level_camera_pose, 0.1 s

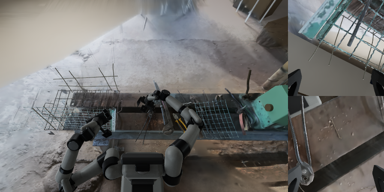R 7 1060 567, -36 91 -19, -86 -25 45, 89. L -244 827 403, -1 63 78, -86 39 -33, 89. Camera 1231, 1 84 54, 100 -1 0
R502765392464591481414475545089 L439707351499563578414539467089

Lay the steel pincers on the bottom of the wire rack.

R504771390476595481410485541089
